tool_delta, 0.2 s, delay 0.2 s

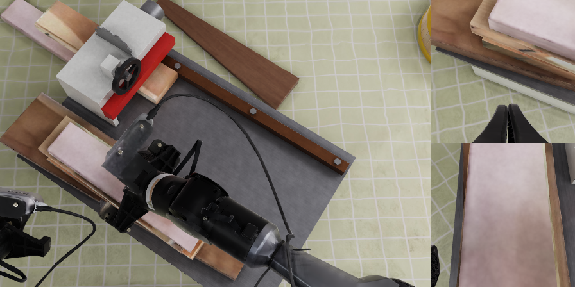R -143 745 221, -55 75 37, 55 0 83, 92. L -283 706 161, 14 76 64, 98 -1 -21, 0. Camera 934, 0 93 36, 100 0 0

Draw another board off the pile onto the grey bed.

R492500506500496500501 L500500500
